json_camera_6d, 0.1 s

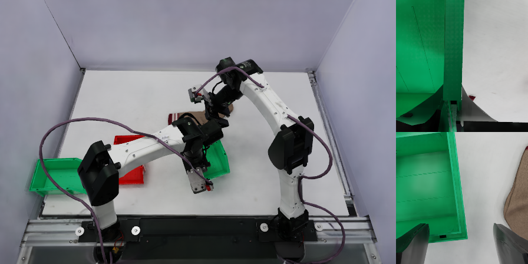R 41 -41 922, -63 53 56, -21 -81 54, 63. L -21 91 912, 5 48 88, -95 30 -11, 3. Camera 946, 1 -52 -85
{"right": {"position": [0.041, -0.041, 0.922], "rotation": [-0.744, -0.227, -0.628, -0.209, -0.814, 0.542], "gripper": 0.063}, "left": {"position": [-0.021, 0.091, 0.912], "rotation": [0.318, 0.822, -0.471, -0.946, 0.304, -0.110], "gripper": 0.003}}

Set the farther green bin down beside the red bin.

{"right": {"position": [0.036, -0.031, 0.918], "rotation": [-0.747, -0.210, -0.630, -0.252, -0.788, 0.562], "gripper": 0.062}, "left": {"position": [-0.008, 0.098, 0.926], "rotation": [0.278, 0.827, -0.488, -0.960, 0.257, -0.112], "gripper": 0.000}}
